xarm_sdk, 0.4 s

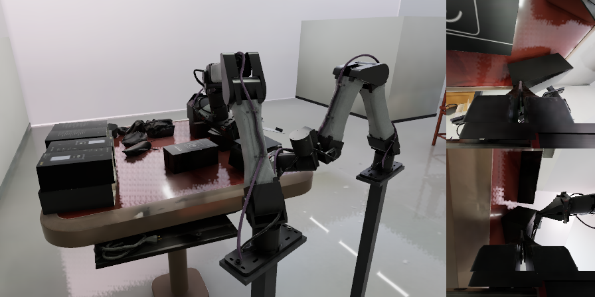R 260 48 64, 91 33 -24, 23 8 97, 0. L 379 58 103, 12 -30 -95, 7 -95 31, 0. Camera -371 769 469, 70 -62 -36, -67 -74 -1
right.set_servo_cartesian([259.6, 47.9, 63.9, 103.8, -0.3, 110.1])
right.set_gripper_position(0)
left.set_servo_cartesian([379.0, 58.1, 102.7, 161.8, -5.5, 5.9])
left.set_gripper_position(0)

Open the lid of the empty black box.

right.set_servo_cartesian([258.2, 46.1, 63.7, 103.7, -0.5, 109.8])
left.set_servo_cartesian([391.2, 59.3, 96.9, 161.7, -6.2, 6.4])
